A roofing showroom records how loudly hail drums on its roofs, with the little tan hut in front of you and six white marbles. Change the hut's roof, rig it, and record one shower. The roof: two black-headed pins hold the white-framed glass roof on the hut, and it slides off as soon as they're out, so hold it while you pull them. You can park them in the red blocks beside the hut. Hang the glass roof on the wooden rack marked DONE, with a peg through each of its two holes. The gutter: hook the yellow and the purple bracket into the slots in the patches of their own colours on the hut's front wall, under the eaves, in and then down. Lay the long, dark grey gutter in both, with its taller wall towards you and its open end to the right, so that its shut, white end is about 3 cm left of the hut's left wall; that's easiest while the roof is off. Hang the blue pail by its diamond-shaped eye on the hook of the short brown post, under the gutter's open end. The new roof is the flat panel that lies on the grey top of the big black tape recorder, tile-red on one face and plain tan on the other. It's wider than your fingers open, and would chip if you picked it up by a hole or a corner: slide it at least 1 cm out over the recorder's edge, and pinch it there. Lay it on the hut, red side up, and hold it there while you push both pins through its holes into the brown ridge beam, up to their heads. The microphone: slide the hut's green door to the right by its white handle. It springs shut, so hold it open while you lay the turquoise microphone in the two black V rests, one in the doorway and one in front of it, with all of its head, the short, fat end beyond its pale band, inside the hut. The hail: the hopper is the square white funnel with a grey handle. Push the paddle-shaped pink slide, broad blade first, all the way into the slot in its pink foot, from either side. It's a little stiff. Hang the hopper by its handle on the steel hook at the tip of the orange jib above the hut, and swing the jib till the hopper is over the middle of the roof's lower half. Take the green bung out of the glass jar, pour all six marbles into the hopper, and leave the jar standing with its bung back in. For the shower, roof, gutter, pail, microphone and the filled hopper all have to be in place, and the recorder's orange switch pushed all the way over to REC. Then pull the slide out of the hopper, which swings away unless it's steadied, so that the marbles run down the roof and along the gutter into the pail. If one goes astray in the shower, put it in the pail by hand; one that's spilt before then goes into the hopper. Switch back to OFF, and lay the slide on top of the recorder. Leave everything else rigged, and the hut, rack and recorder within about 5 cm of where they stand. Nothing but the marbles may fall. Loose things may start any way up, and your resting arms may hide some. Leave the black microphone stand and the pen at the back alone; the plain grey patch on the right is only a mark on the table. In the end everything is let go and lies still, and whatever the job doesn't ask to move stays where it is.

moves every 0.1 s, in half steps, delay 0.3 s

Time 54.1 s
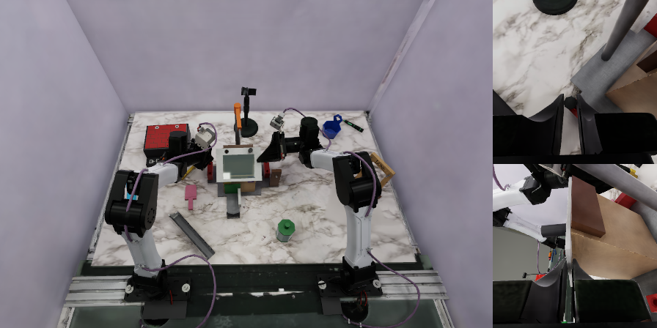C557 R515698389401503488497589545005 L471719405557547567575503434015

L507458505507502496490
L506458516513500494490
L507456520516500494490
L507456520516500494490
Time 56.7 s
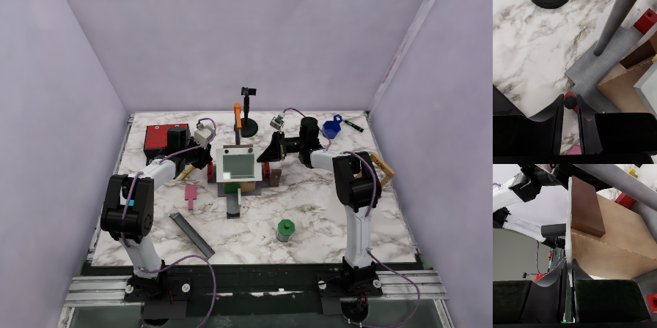C557 R515698389401503488497589545005 L471715401557552564575498434015

L502476509507500499490
L502476509507500499490
L502484509507500499490
L502490509506500498490
L502494509506500498490
L502502506
L501512504
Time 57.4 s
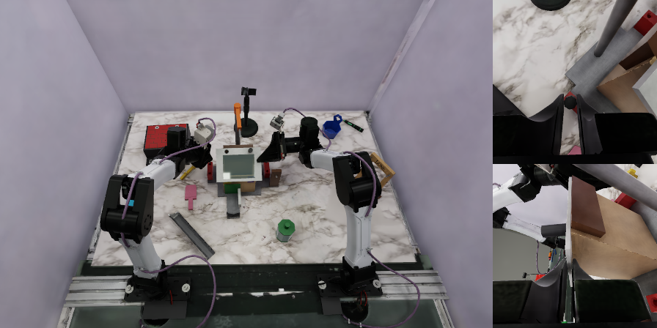C557 R515698389401503488497589545005 L471714402557551564575499434015

L501518501
L501520499
L501520499
L500520497
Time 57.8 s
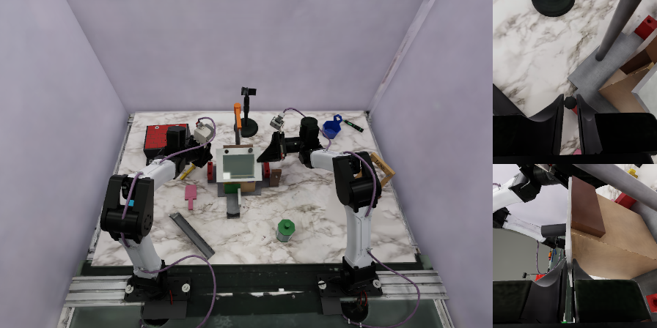C557 R515698389401503488497589545005 L471713403557549566575501434015

L500520497
L500520497
L500520497
L500520497
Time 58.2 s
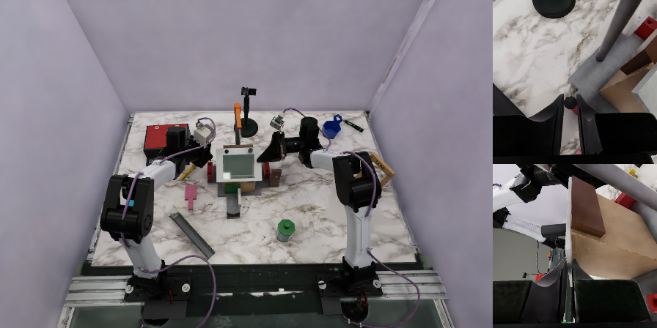C557 R515698389401503488497589545005 L471713403558548566575501434015

L500520497
L500520497
L500520497
L500518497
L499510499
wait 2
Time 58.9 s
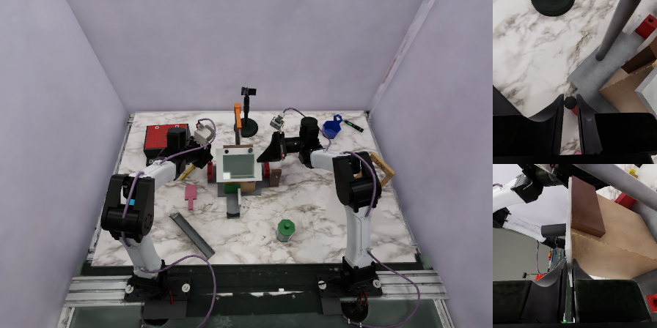C557 R515698389401503488497589545005 L471715403558549566575500434015

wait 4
L499502501
L499508501
L500514500
L499520499
L499522499
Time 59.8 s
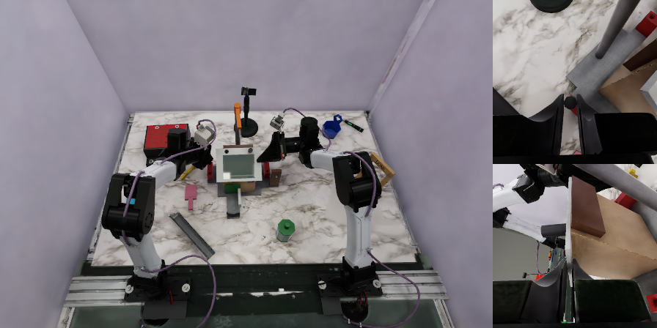C557 R515698389401503488497589545005 L471716403558549565575500434015

L499524499
L497528497
L496534496
L496540493494498502490
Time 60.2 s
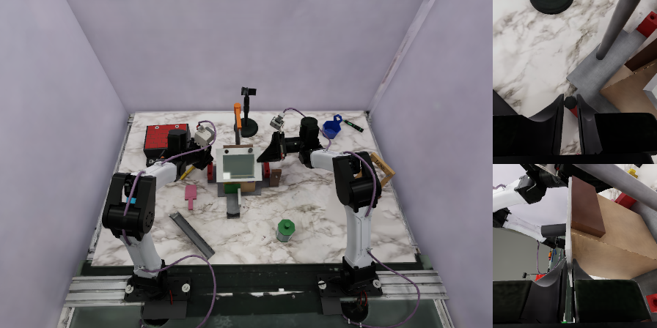C557 R515698389401503488497589545005 L471717403558547566575501434015

L494544490493498504490
L494544487490498504490
L492540485487498503490
L493536483487498503490
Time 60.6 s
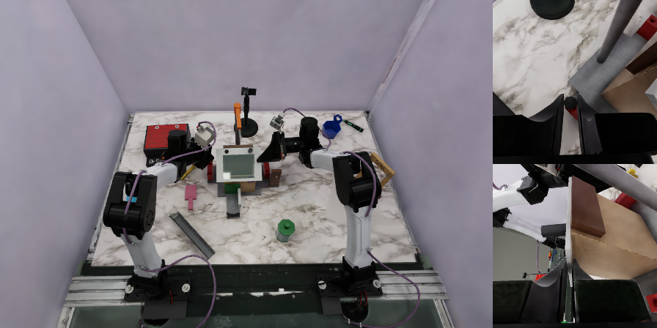C557 R515698389401503488497589545005 L472717404559544567574502433015

L493534483487498503490
L493532483487498503490
L493532483487498503490
L493532483487498503490
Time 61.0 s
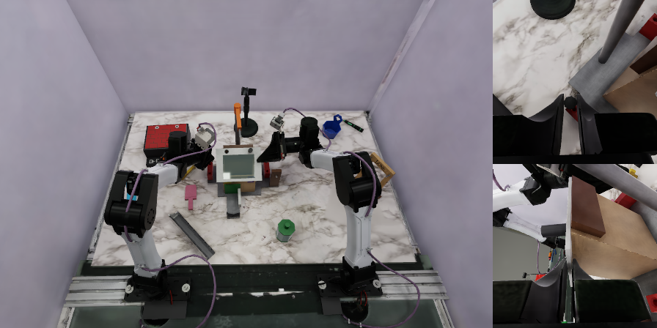C557 R515698389401503488497589545005 L472718405559544568574503433015

L493532483487498503490
L493534483487498503490
L493534483487498503490
L495532483487498503490
L494532481487498503490
L494530481487498503490
L493530483487498503490
L493530483487498503490
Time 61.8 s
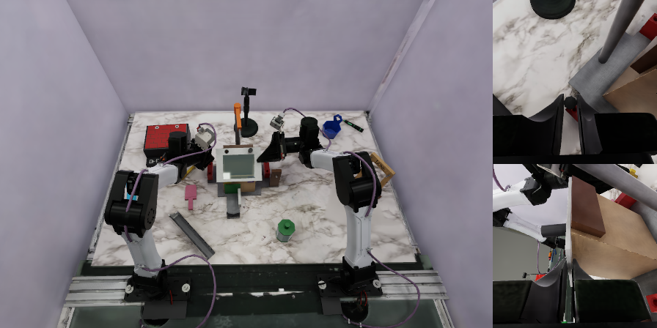C557 R515698389401503488497589545005 L472718405559544568574503433015

L493530483487498503490
L493530483487498503490
L494530481487498503490
L494530481487498503490
L495530483487498503490
L493530483487498503490
L493530483487498503490
L493530483487498503490
L495530483487498503490
L495530483487498503490
L498510491494500502490
L500488500500500500490
L500470497499502501490
L499452496497504503490
L496452490488516511490
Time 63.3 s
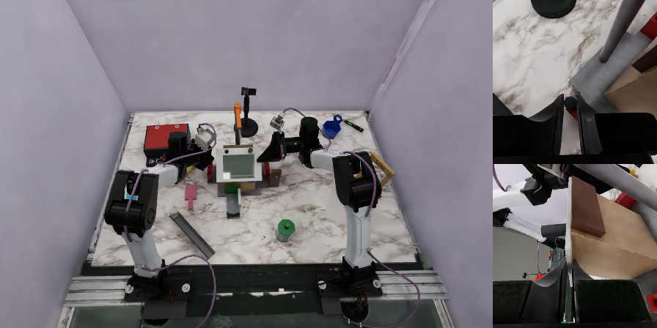C557 R515698389401503488497589545005 L472719405559544568575503433015

L497452484481526514490
L499462477478534517490
L500476473479538516490
L500486479487530512490
L499498487494520508490
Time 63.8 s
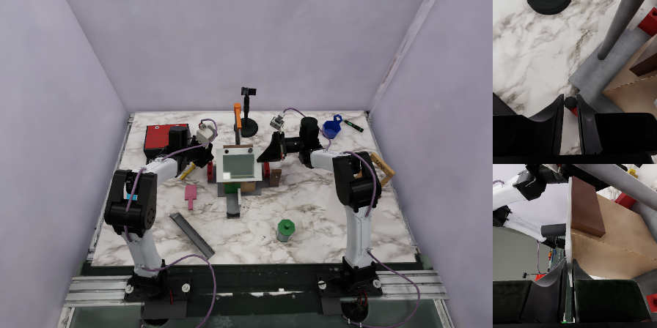C557 R515698389401503488497589545005 L472716404560552561571501429015

L500500494500512503490
L501494507507508502490
L501496510507506499490
L501496510507506499490
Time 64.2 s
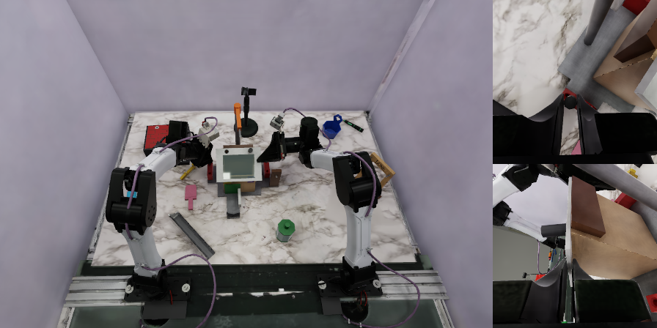C557 R515698389401503488497589545005 L471717400563561548562497422015

L501496510507504499490
L501496510506504500490
L501496510506504500490
L501496510506504500490
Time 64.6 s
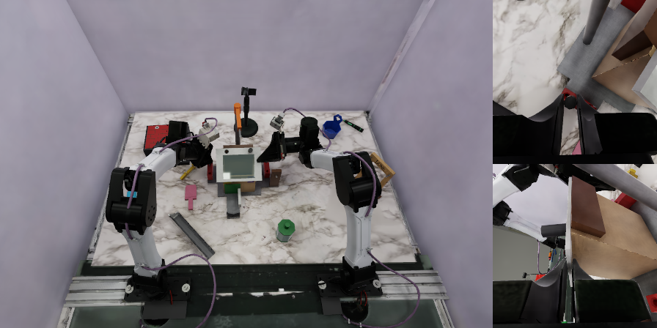C557 R515698389401503488497589545005 L471717400564561547561497421015

L501496510506504500490
L501496510506504500490
L501496510506504500490
L501496510506504500490
L501496510
L499496511
L498496510
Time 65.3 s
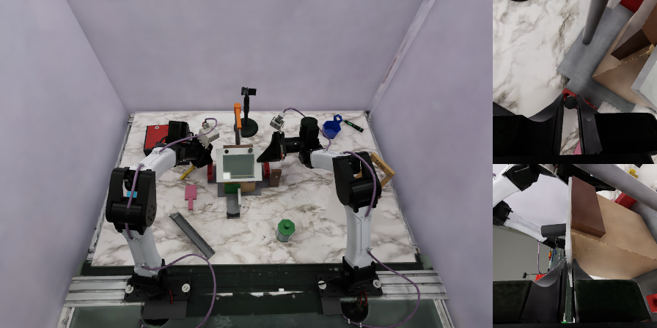C557 R515698389401503488497589545005 L471717400565560547560498420015

L498496510
L498496510
L498496510
L498496510
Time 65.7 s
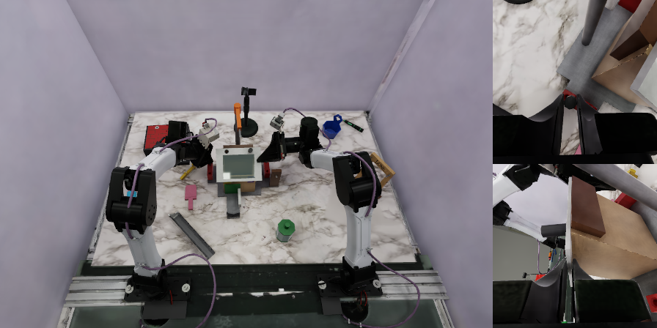C557 R515698389401503488497589545005 L472717400566560546559498419015

L498496510
L498496510
L497496508
L498496507
L498496507
L498496507
L497496508
L498496507
L498496507
L497496505
L497496505
L497496505
L497496505
L497496505
L497496505
L497496505
L497496505
L497496505
L497496505
L497496505
L497496505
L497496505
L498496504
L500496503
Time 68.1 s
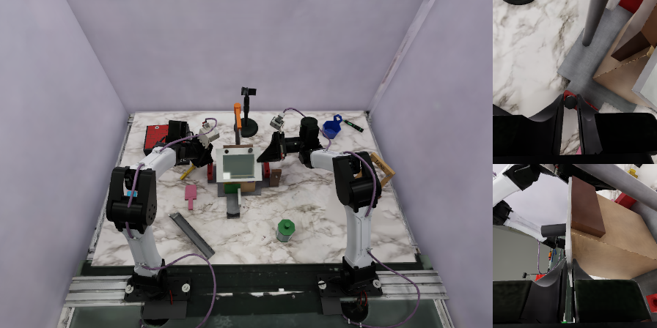C557 R515698389401503488497589545005 L472717401565560546559499419015

L501496501
L504494499
L504494499
L504494499
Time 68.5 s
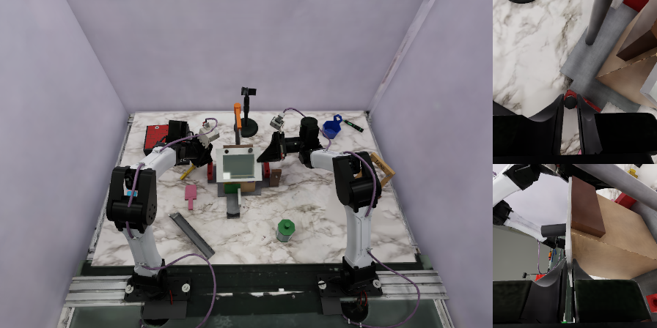C557 R515698389401503488497589545005 L471717401564560547559500420015

L504494499
L504494499
L503494497
L504494499
L503494497
L503494497
L503494497
L504494499
L504494499
L503494497
L501498499502500496490
L501500501503500495490
L501506501503500495490
L501512499503500495490
L500520494
L501528492
L501530492
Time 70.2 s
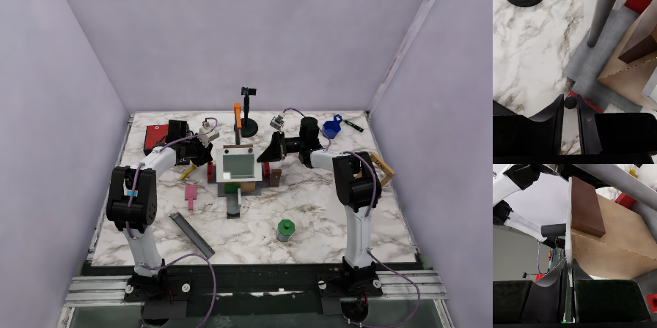C557 R515698389401503488497589545005 L471717403564559549559502420015

L501532492
L501538492
L500500500500500500490
L500500500
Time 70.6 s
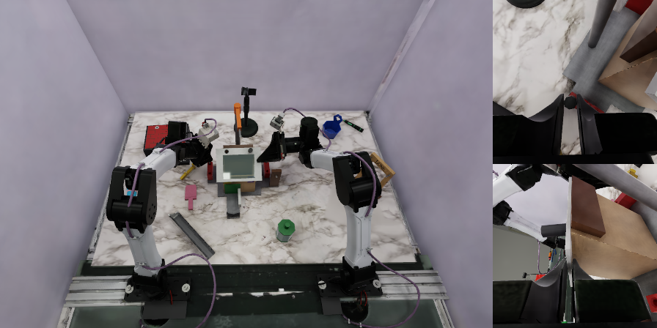C557 R515698389401503488497589545005 L471717403565558549560502420015

L501488501
L501488501
L501488501
L501492501
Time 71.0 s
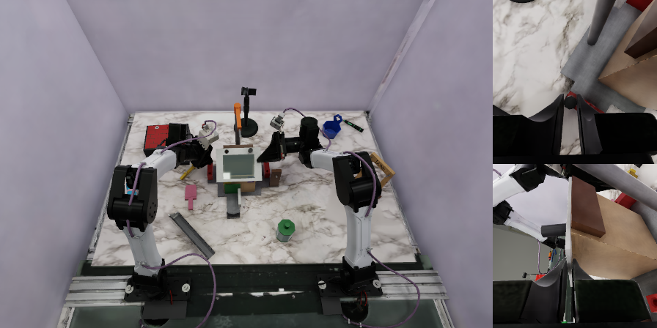C557 R515698389401503488497589545005 L471720402565558549560500420015

L503498500
L503504500
L501510501
L501510501
L501508501
L501508499
L501506499
L501506499
L501506499
L501506499
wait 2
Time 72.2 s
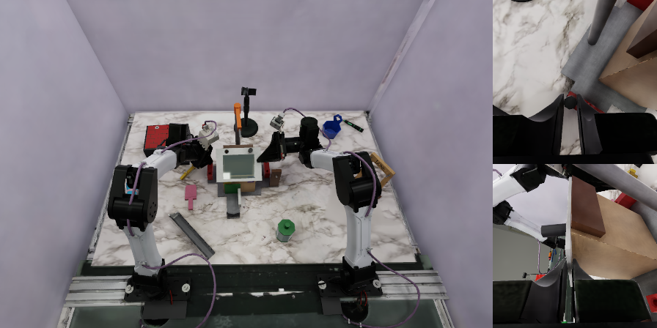C557 R515698389401503488497589545005 L471721402565558549560500420015

hold
hold
hold
hold
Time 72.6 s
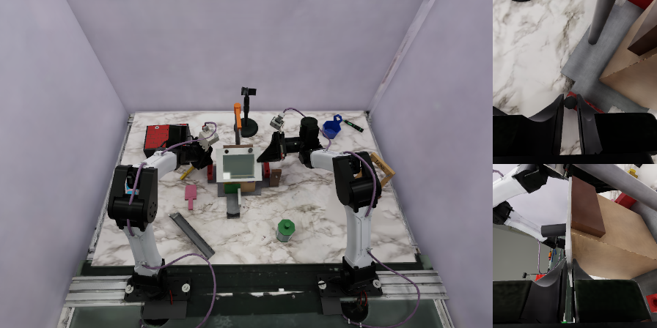C557 R515698389401503488497589545005 L471721402565558549560501420015

L500498500500500500514
L500498500500500500505
hold
L500500497497500500495
hold
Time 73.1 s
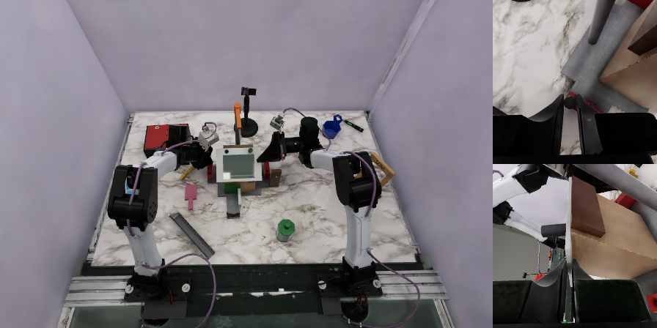C557 R515698389401503488497589545005 L471721403565557550560502420024

L499502496
L499502496
L495498483494502500514
L490494471490504501514
L476482457489504499510
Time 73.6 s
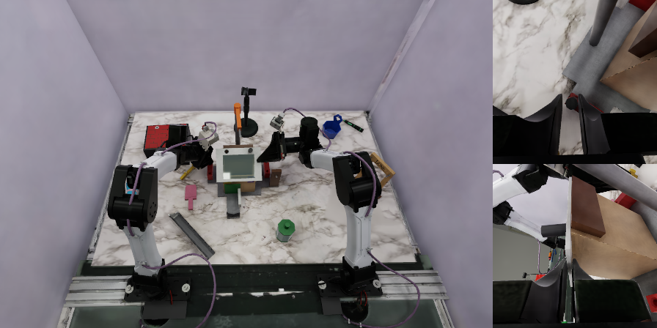C557 R515698389401503488497589545005 L471721403565557550560502420019

L461468444486502499500
L453432440489494494500
L456400441492486491500
L468376443499474490500
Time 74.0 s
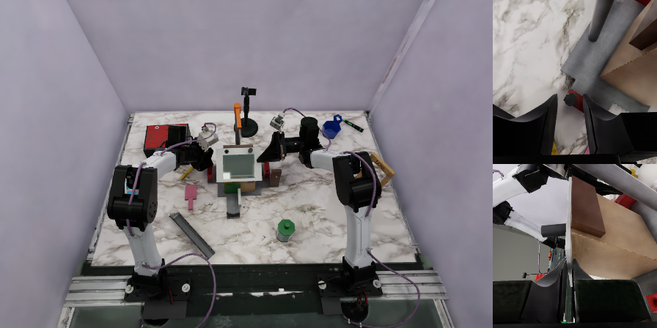C557 R515698389401503488497589545005 L469722401564559549560501420033

L478372442499464490500
L495380446504456489500
L504390456508450488500
L520410456509446486500
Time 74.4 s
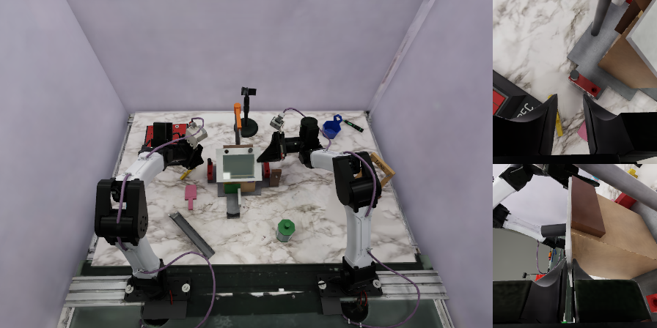C557 R515698389401503488497589545005 L462708396561557555566502425033

L529418461511442485500
L535426467514438482500
L536430471517434483500
L538440474517432480500
